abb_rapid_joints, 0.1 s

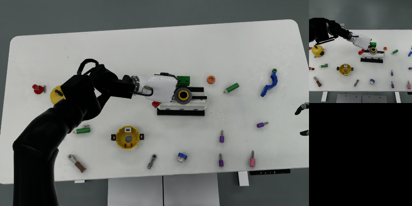R joints 54 -92 9 93 -74 8 31, 331 -374 220, -6 72 -69, 99 13 4, 47, tips -42 118 190, -43 182 205, -49 122 151, -69 128 142, -89 134 133. L joints -89 5 32 -44 114 32 -36, 466 2 103, 21 -10 -97, -34 -94 3, 9, tips 37 106 197, 40 151 209, 44 111 155, 65 115 148, 87 119 142. Camera 158 27 959, 30 0 -95, 0 -100 0
T_ROB_R: MoveAbsJ [53.5,-92.1,9.0,93.1,-73.6,8.4,31.5], vmax, fine, tool0;
T_ROB_R: g_MoveTo 47.2;
T_ROB_R: Set_thumb [-42.2,118.0,189.8];
T_ROB_R: Set_index [-42.8,181.5,204.5];
T_ROB_R: Set_middle [-49.2,121.8,151.4];
T_ROB_R: Set_ring [-68.9,128.0,141.6];
T_ROB_R: Set_little [-88.7,134.4,132.8];
T_ROB_L: MoveAbsJ [-88.6,4.9,32.3,-43.5,113.9,31.5,-36.4], vmax, fine, tool0;
T_ROB_L: g_MoveTo 9.2;
T_ROB_L: Set_thumb [37.4,105.6,196.5];
T_ROB_L: Set_index [40.4,151.4,209.0];
T_ROB_L: Set_middle [43.8,111.4,154.9];
T_ROB_L: Set_ring [65.5,115.3,148.4];
T_ROB_L: Set_little [87.0,118.6,142.2];

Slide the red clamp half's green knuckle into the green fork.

T_ROB_R: g_MoveTo 51.0;
T_ROB_R: Set_thumb [-42.2,118.5,189.6];
T_ROB_R: Set_index [-43.0,180.7,204.6];
T_ROB_L: MoveAbsJ [-88.2,3.6,32.0,-41.4,113.4,31.6,-37.3], vmax, fine, tool0;
T_ROB_L: g_MoveTo 0.0;
T_ROB_L: Set_thumb [37.4,105.3,196.6];
T_ROB_L: Set_index [40.4,150.7,208.9];
